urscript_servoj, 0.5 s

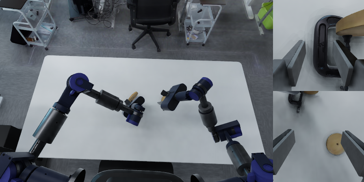R joints 138 -76 -105 -104 38 116 -13, 469 -132 218, 31 34 -89, 86 -51 11, 60. L joints -9 98 -151 85 96 78 -159, 482 71 34, 37 22 -90, 74 -66 14, 35. Camera 17 15 1236, 44 1 -90, 5 -100 1
servoj([2.4059, -1.3316, -1.8266, -1.8142, 0.6647, 2.0179, -0.2217]) # right
rq_move(85) # right
servoj([-0.1524, 1.7064, -2.6361, 1.4768, 1.6819, 1.3683, -2.7803]) # left
rq_move(157) # left

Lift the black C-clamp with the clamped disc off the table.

rq_move(84) # right
servoj([-0.1245, 1.6988, -2.6455, 1.4617, 1.7098, 1.3768, -2.7719]) # left
rq_move(160) # left
